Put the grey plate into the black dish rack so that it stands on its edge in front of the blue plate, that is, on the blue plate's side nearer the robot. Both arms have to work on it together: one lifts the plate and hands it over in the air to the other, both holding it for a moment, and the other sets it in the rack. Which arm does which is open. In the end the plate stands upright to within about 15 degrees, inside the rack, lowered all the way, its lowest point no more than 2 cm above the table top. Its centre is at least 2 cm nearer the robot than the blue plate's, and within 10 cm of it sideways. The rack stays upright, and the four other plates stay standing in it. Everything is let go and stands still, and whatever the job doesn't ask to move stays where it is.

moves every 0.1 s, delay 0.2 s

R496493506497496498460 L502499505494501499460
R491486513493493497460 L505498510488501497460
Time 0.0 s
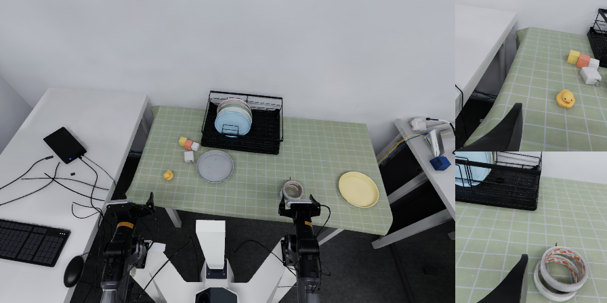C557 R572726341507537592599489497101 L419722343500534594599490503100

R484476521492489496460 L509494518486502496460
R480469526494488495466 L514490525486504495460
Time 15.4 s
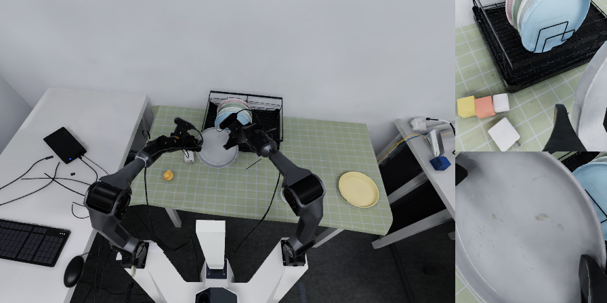C557 R510709401471580553569479569006 L473713401547566558582492444034

R499497500 L480483484500501499500
R499492506503499497495 L474484485501502496500
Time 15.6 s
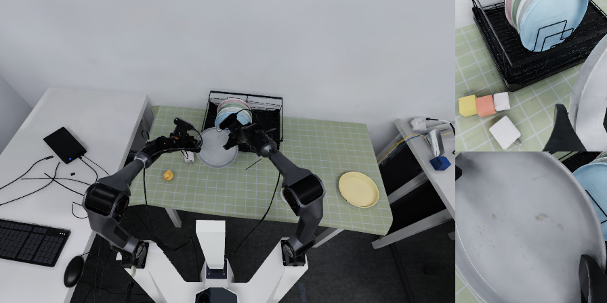C557 R510709401471580553569479569006 L473712399547567558582493443034

R500487512506498492496 L472487486503504494500
R500483519509497487496 L475490489504505491500
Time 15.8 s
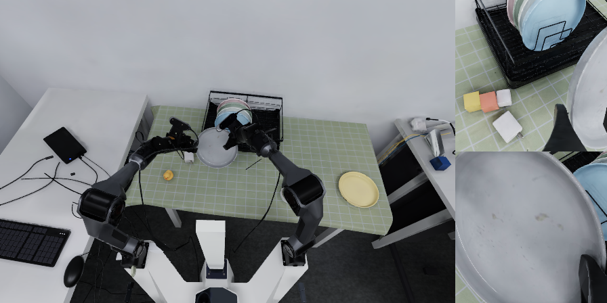C557 R509708401471580553569479569006 L469709397547566558582492443034

R503484525510496482495 L480493491505506490500
R504484528511496480495 L484495493505506489500
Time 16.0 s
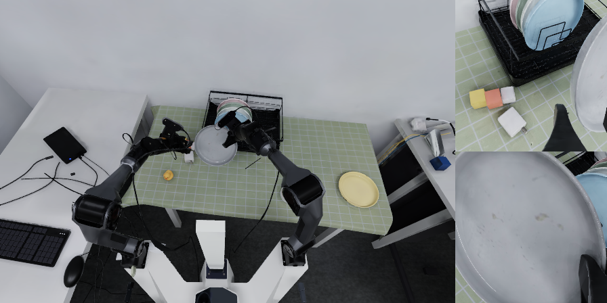C557 R508704403472578556567474570006 L464706395550563559580491441034

R505484529511496478495 L487496494505506489500
R505484529512496477495 L489496494505506490500
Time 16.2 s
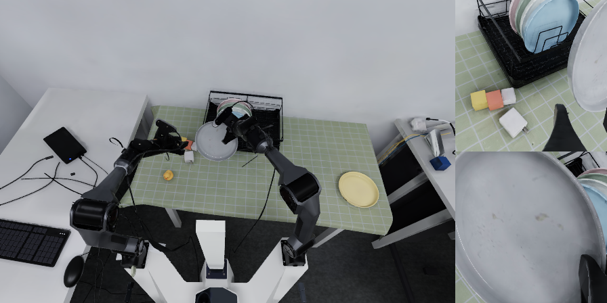C557 R508701407478577560562464570006 L460706394555559559578489439034

R505484529512495477496 L491496494505506490500
R505484529512495477495 L492497494504506490500
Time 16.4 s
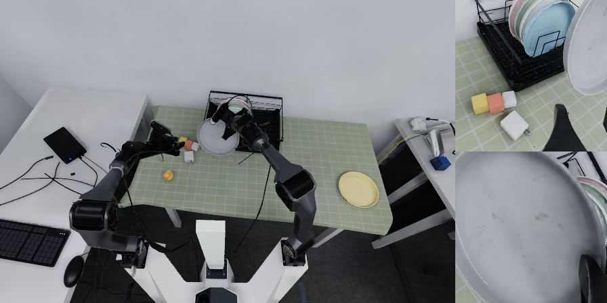C557 R508697411484575564556453568006 L457705394559554559576487436034

R505484530512495477496 L493498495504505491500
R505485530513495477496 L494500496503505491500
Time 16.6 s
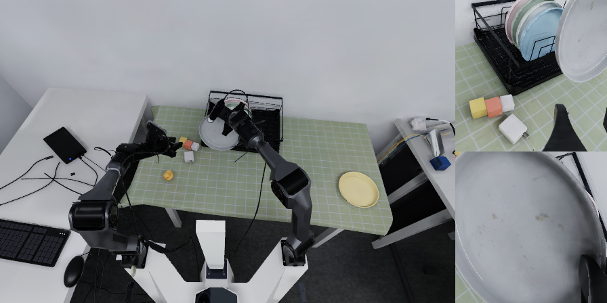C557 R508694416490572569547442566006 L455704393563550559573485434034

R505487530513495477495 L495501497502504492500
R505490529513496477495 L496501497501503493500
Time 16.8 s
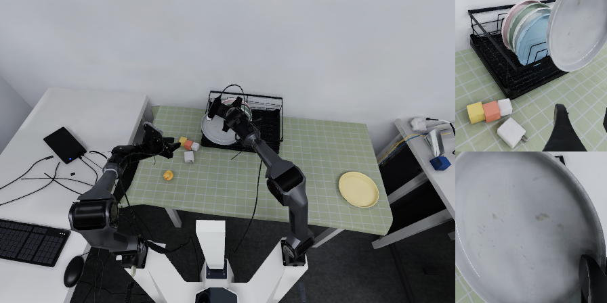C557 R508691421496567574538433564006 L454704392567546559571484431034

R505492527511496479495 L497501498501502494500
R504495522509497483496 L498501498500502495500
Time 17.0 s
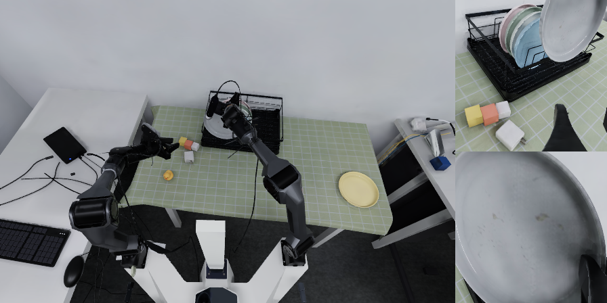C557 R508689425500562578528425559006 L453704391569543558569483430034

R504500518507498486495 L499501499500501496500
R503504515506498489496 L500501499500501496500
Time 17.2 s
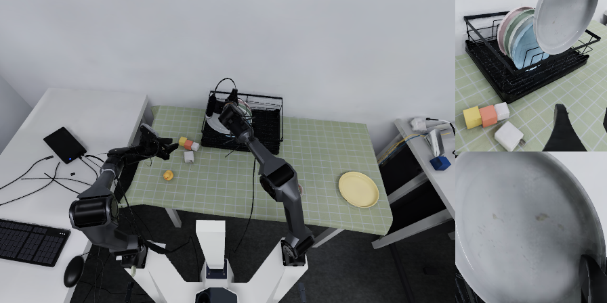C557 R509688429504557582519419556006 L453704391571541558568482429034

R502505513505498491495 L500501499499501497500
R501505512505498493496 L500501500499501497500
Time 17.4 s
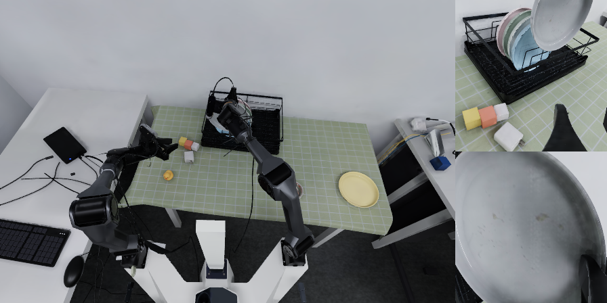C557 R509688432507555583513417554006 L452704391571540557567482428034

R501507511504499493495 L500501500499500497500
R501508511504499493495
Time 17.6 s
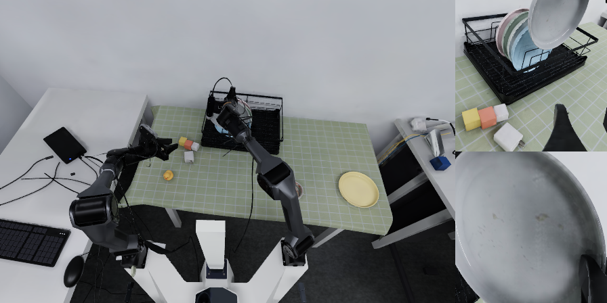C557 R509688433508553585510415552006 L452704391572539557567482428034

R502509510504499493495
R502507508503499495495
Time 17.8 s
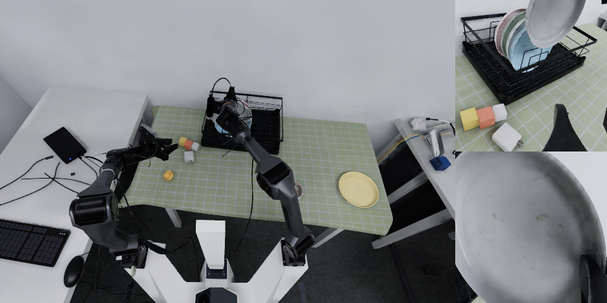C557 R509689434508551586507414550006 L452704391573539557567481428034

R502505506502499496496
R502504504501500497495
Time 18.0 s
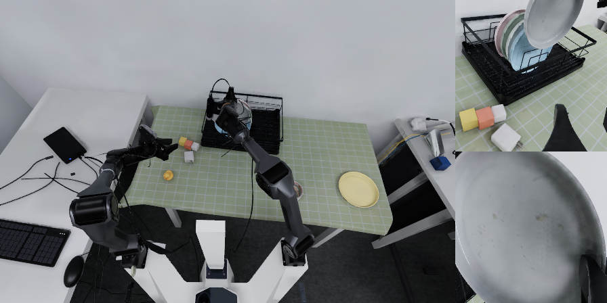C557 R509690436509549587505413549006 L452704391573538557567480428034

R502504503
R503504503
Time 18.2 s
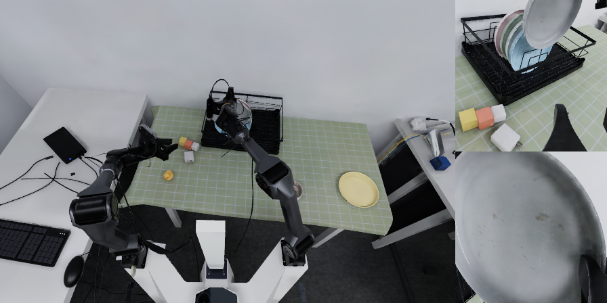C557 R509690436509549587504413548006 L452704391573538557567480428034

R503503503
R502503503
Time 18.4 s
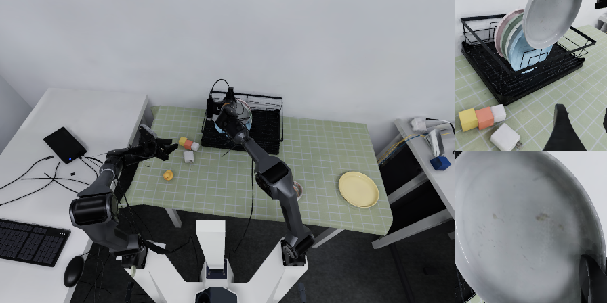C557 R509690436509549587504413548006 L452704391573538557567480428034

R502503502
R501502501
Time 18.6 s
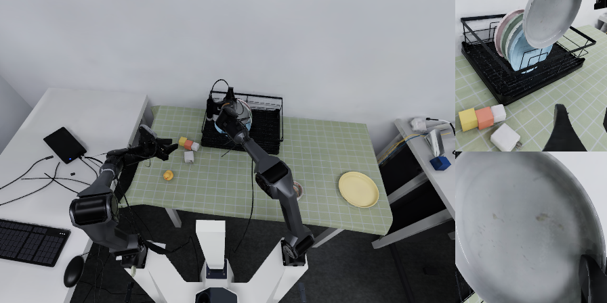C557 R509690436510548587503412548006 L452704391573538557567480428034

hold
hold
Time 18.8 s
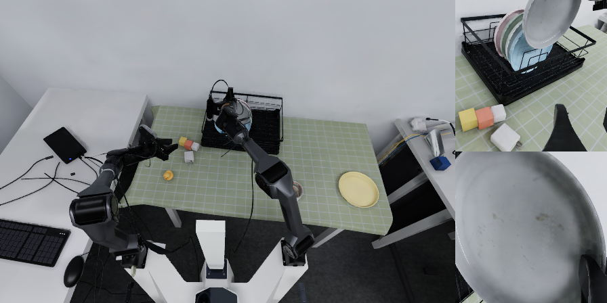C557 R509691437510548587502412548006 L452704391573538557567480428034

hold
R501505498
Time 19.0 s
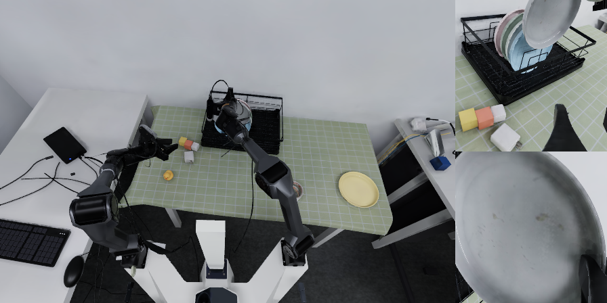C557 R509691437510548587502412548006 L452704391573538557567480428034

R501510495500498500496
R501513494
R500511495
